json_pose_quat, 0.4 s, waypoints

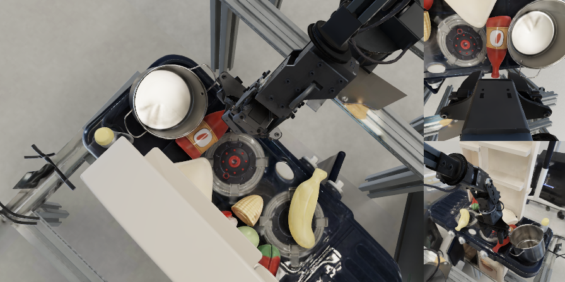R 192 -52 65, 2 -21 -98, -11 -97 21, 38. Camera 321 13 751, -11 -10 -99, -66 75 0
{"arm": {"position": [0.192, -0.052, 0.065], "rotation": [0.104, 0.993, -0.052, 0.015], "gripper": 0.038}}

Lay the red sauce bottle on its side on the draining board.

{"arm": {"position": [0.189, -0.060, 0.023], "rotation": [0.105, 0.993, -0.054, 0.000], "gripper": 0.032}}
